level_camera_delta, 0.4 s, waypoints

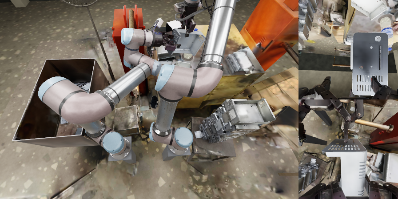R 218 498 760, 2 100 -1, -32 2 95, 51. L 159 496 676, 91 30 29, -31 2 95, 87. Camera 1013, 0 87 50, 100 0 0

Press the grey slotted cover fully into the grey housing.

R503500498500499500459 L495498499500500500496
